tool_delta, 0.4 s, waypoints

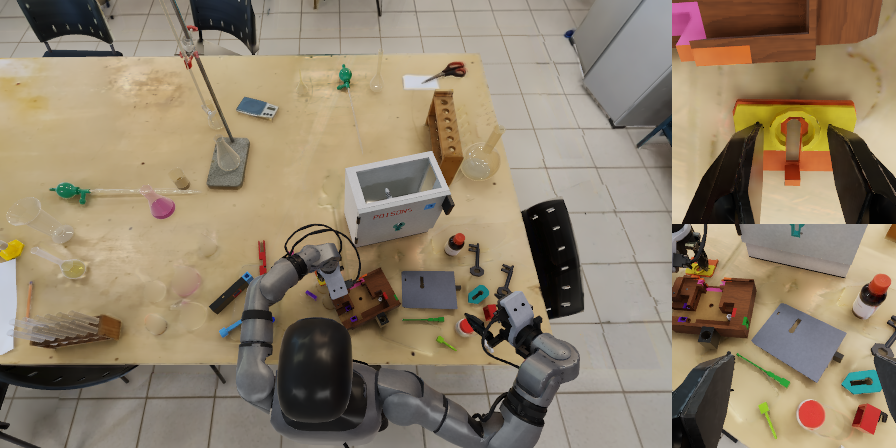R 318 774 179, -41 61 68, 86 2 51, 80. L -31 1007 325, 0 100 0, -93 0 -37, 35. Camera 1024, -1 90 44, 100 1 0

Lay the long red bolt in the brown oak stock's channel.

R500500500 L497510465511507487499
